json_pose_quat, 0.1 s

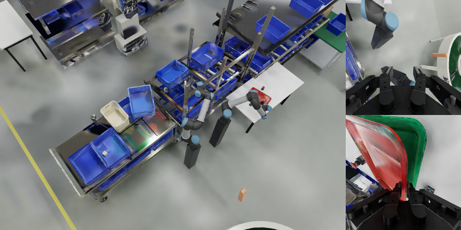R -129 -955 474, 65 -31 -70, -16 84 -52, 11. L 202 -42 1102, -54 -6 -84, -81 31 50, 47. Camera -705 1328 3835, 34 -30 -89, -65 -76 1
{"right": {"position": [-0.129, -0.955, 0.474], "rotation": [0.317, -0.167, 0.906, -0.227], "gripper": 0.011}, "left": {"position": [0.202, -0.042, 1.102], "rotation": [0.245, 0.572, -0.770, -0.142], "gripper": 0.047}}

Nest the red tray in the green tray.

{"right": {"position": [-0.129, -0.950, 0.456], "rotation": [0.316, -0.167, 0.906, -0.226], "gripper": 0.000}, "left": {"rotation": [0.244, 0.572, -0.770, -0.142]}}
